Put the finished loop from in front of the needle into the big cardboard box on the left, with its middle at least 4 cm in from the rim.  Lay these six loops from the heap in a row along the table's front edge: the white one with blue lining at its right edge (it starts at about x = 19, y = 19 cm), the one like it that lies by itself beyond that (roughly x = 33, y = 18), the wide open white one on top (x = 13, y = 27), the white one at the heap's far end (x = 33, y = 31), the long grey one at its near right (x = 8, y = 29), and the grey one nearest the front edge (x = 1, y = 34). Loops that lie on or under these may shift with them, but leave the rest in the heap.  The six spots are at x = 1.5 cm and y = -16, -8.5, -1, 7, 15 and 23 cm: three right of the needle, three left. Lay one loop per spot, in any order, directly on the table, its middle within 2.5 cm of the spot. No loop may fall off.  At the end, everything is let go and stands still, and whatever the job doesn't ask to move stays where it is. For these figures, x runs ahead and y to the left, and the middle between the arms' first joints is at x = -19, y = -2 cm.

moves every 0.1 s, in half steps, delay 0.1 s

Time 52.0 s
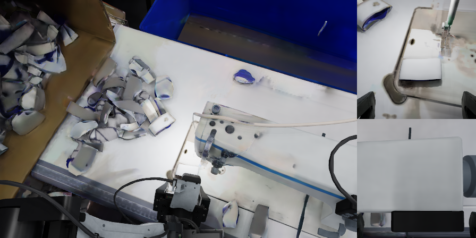C565 R590630272516588544594500465098 L502693289511556582598506483082

L508500514505500490500
L508500512504500493500
L508502512504500493500
L507502510505500494500
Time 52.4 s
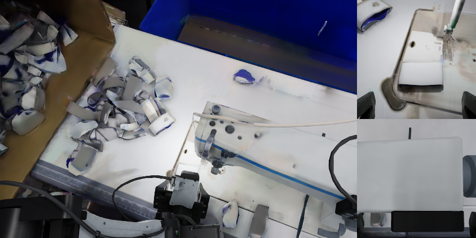C565 R590630272516588544594500465098 L502694291512555583599503484082

L504500507
L507496504
L505492503
L503494503
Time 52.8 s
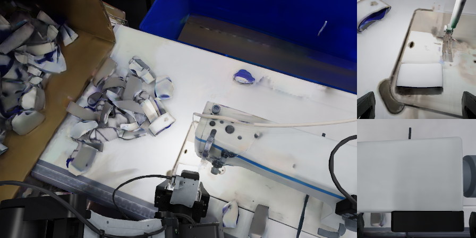C565 R590630272516588544594500465098 L502695292512555583599503484082

L503494503
L501494504
L501494502
hold
